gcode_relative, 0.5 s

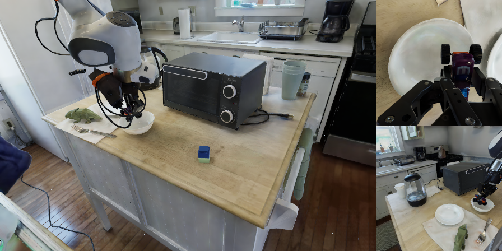R 508 1 87, 21 36 -91, 26 88 40, 34. Camera 26 -559 442, 71 46 -53, 51 -86 -6

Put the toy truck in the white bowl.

G91 G1 X-0.3 Y0.2 Z-13.1 A0.0 B0.0 C0.0 S0.2
